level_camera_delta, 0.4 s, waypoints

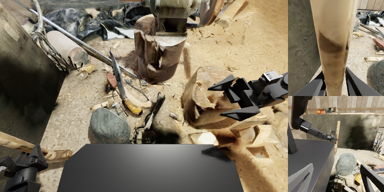R 226 342 183, -99 1 -16, -16 0 99, 85. L -439 547 75, -37 27 89, 92 -1 39, 32. Base. Camera 759, 0 87 50, 100 -1 0

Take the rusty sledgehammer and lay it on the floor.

R500499501500499500499 L501528498499500500468 B500500500
